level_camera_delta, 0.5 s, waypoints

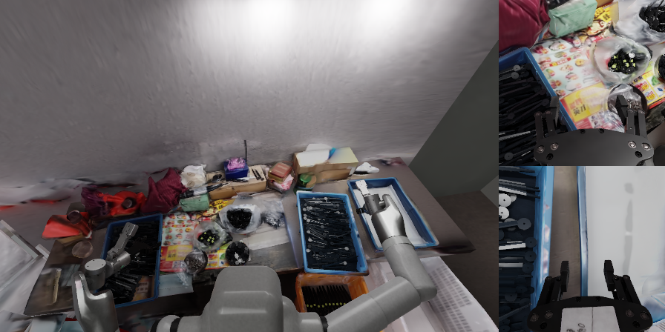R 566 1041 639, 28 85 44, 94 -34 5, 42. L -437 968 447, 33 59 73, 93 -6 -37, 70. Camera 1206, -1 74 67, 100 1 0

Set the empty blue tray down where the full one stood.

done
